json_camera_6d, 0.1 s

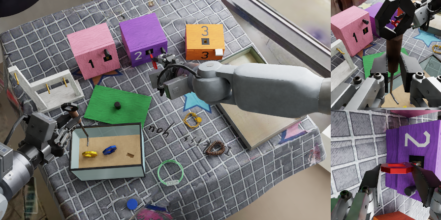R -31 -142 1057, -49 -27 83, -25 -87 -42, 40. L -215 15 802, 42 -52 74, 88 43 -19, 16. Camera 987, 0 -40 -92
{"right": {"position": [-0.031, -0.142, 1.057], "rotation": [-0.837, 0.412, -0.360, -0.246, -0.871, -0.424], "gripper": 0.040}, "left": {"position": [-0.215, 0.015, 0.802], "rotation": [0.222, -0.735, -0.641, 0.879, 0.435, -0.194], "gripper": 0.016}}

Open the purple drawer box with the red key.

{"right": {"position": [-0.032, -0.147, 1.058], "rotation": [-0.839, 0.407, -0.362, -0.242, -0.874, -0.422], "gripper": 0.029}, "left": {"position": [-0.215, 0.015, 0.802], "rotation": [0.221, -0.735, -0.640, 0.880, 0.434, -0.194], "gripper": 0.000}}
